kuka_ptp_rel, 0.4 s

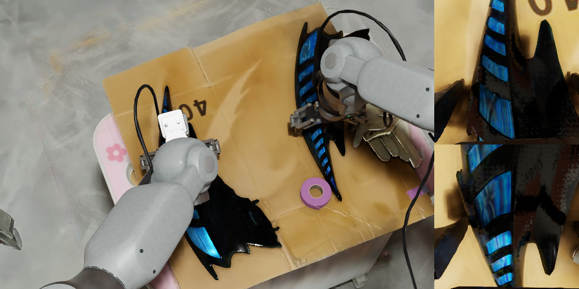R joints 18 54 -92 50 150 -41 33, 601 -356 19, 6 -4 -100, -31 -95 1, 100. L joints 0 -90 62 -44 -107 26 -38, 673 -75 17, 46 -11 -88, -18 -98 3, 100. Camera 104 86 1271, 40 -17 -90, -39 -92 0

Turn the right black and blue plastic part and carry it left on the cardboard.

R: PTP_REL {A1 0.26, A2 -0.26, A3 -0.01, A4 0.51, A5 0.05, A6 0.23, A7 0.26}
R: GRIP(82.7)
L: PTP_REL {A1 -0.09, A2 0.47, A3 -0.09, A4 -1.15, A5 -0.10, A6 -0.24, A7 -0.61}
L: GRIP(82.4)
